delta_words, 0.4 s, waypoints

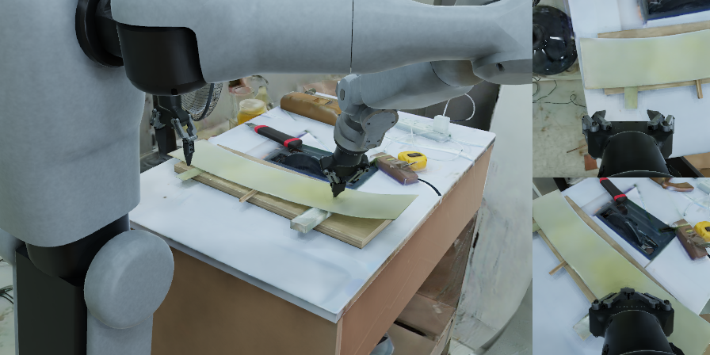R 142 550 978, -7 88 47, 99 0 17, 0. L -194 532 1102, 3 100 2, 72 0 -70, 88. Camera 597, 0 47 88, 100 -1 0

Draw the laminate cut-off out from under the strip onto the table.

R right 1 down 3 near 4 tipaway 0 L right 17 down 33 away 2 tipnear 1 ccw 1 tipleft 1 close 1
